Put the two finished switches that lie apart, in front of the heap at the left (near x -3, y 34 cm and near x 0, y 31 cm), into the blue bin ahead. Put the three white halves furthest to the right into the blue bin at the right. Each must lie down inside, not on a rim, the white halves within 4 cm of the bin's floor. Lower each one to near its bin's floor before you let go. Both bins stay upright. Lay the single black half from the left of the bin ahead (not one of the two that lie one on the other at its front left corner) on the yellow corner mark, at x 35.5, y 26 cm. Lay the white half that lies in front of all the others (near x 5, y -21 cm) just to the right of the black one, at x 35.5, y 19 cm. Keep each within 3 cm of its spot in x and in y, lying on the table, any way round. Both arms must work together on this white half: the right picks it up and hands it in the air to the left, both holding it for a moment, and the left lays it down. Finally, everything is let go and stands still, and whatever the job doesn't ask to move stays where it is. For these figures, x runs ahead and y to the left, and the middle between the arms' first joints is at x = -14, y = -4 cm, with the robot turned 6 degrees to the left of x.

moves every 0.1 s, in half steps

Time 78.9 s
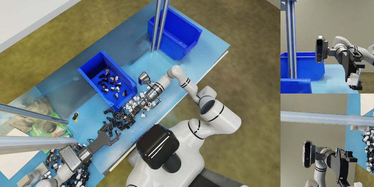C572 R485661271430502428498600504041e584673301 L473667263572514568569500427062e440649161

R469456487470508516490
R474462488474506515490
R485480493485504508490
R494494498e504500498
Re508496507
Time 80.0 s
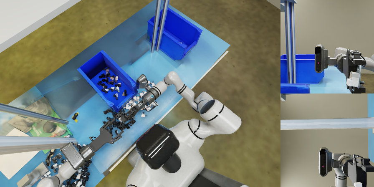C572 R481655269428486432490599490041e582676295 L476664265572513568569500427062e440649161

L528474529
L523480522
L520484517
L515486516
L517486517
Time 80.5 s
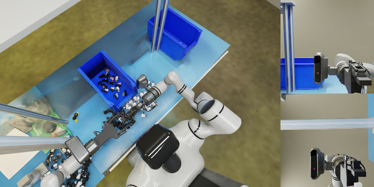C572 R481655269428486432490599490041e582676295 L482658271572513568569500427062e437648163

L511494509499500502460
L503500503499500502460
L497502500500498500460
L501502498500500500468
L501502498500500500468
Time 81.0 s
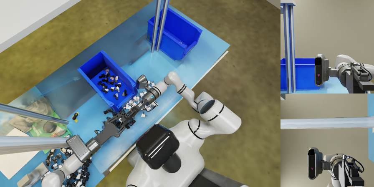C572 R481655268429486431490599490041e582676295 L483657272571514569569500428033e437648164

L501502498500500500468
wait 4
R499498502500500500522
R499498502500500500522
R499500502500500500519
R502502494500498500505
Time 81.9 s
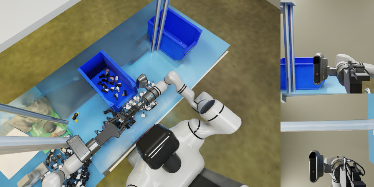C572 R480655270428486433490599490061e582676295 L483658272572514568569500428033e437648163

R504502493
R504502493
R504500493
R510494498
R517488504
R523484510 L491486508490494505490
R526482512 L478476516481488510490
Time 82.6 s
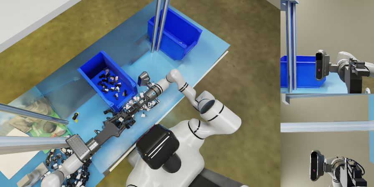C572 R482653272427485433490599490062e583675296 L483656272571516569570497429033e436646163

R528478513 L466470521477482517490
R528474513 L462468523473480519490
R526470512 L461466524472480521490
R526468509 L461464524472480521490
R523466507 L461462524472480521490
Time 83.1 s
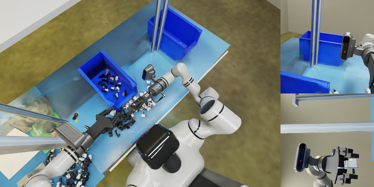C572 R489644278427485433490599490062e587672301 L474647279553544573583490446033e429615166

R522466505 L461460524472480521490
R520464504 L461458527473480522490
R520464504 L464456524473482522490
R519466503 L464452524473482522490
R516468503 L467450527475482520490
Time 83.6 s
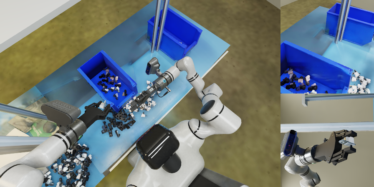C572 R493635281427485433490599490062e590668305 L463637285531569565594490467033e432589179

R514472502 L473454525479486519490
R513478500 L482462521481490516490
R508490497 L494482510488496508490
R504498495 L503492505
R504500493
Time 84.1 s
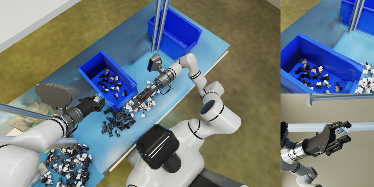C572 R495631282428486433490599490062e591666307 L460631288521578558596494474033e434583191

R504500493
R502502494
R502502494
R502502494
R504502493
R504502493
R502502494
R502502494
R502502494
R504502493
R504502493
R502502494
R502502494
R502502494
R502502494
R502502494
R502502494
R501500496
hold
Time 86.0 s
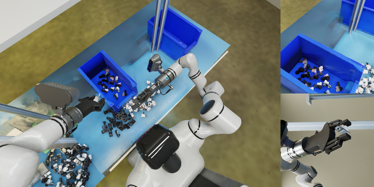C572 R495631282428486432490599490062e591666308 L460631288521579558596494474033e434583191

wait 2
L495504506e499502504
L476516522498494499490e493510518
L452538543497490497490e486524535
L431564559494486495490e480538554
L414598563488482495490e480552567
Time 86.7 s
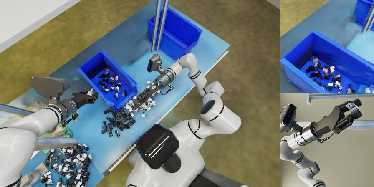C572 R495631281428486432490599490062e591666308 L447641298517580558598492483033e431589200

L404630560484480497490e482564577
L401662547479480503490e486574580
L403686527474480506490e496582581
L412700504470484511490e505586580
L425700483467488514490e513588574
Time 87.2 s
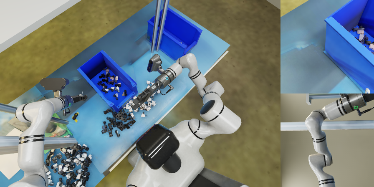C572 R495631281428486432490599490062e591666308 L419684305501591541600497504033e429607219

L441684465467492517490e521584565
L456660457469496518490e525576553
L467630456473500516490e526566543
L479596463480502511490e522550532
L490556475488502505490e514530517
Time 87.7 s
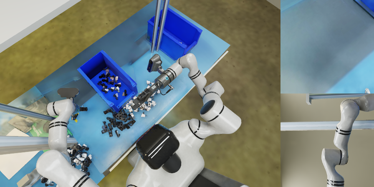C572 R495631281428486432490599490062e591666308 L408717295487597519599512506033e434623230

L498522493e506512508
L501506498
hold
hold
hold
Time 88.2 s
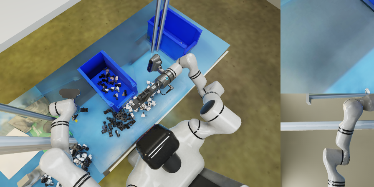C572 R495631281428486432490599490062e591666308 L408718294486598518599513505033e435625231

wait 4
L497512500
L496522502
L499532502
L500532503
L502526501
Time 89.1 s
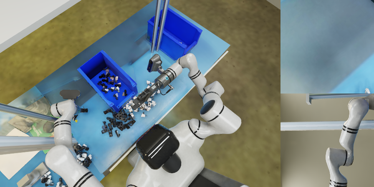C572 R495631281428486432490599490062e591666308 L406723294486597518599513506033e437628233

L504514501500500500514
L504506501500500500511
L500502500500502500508
hold
hold
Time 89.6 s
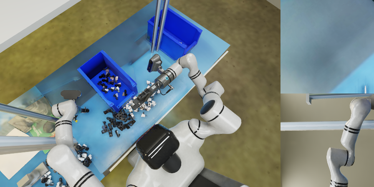C572 R495631281428486432490599490062e591666308 L406725295486597518599513505042e437628232

hold
L507472495
L510444488
L508420470
L512414455
L514416446
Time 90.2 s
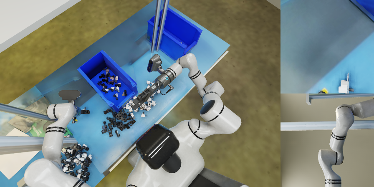C572 R495631281428486432490599490062e591666308 L413712290488598518599512505042e431618224

L514420444
L515428452
L515436458
L507462477
L497486492
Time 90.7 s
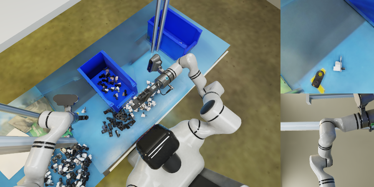C572 R495631281428486432490599490062e591666308 L417696279487597518599513505042e427605213

L497498497
hold
hold
hold
hold
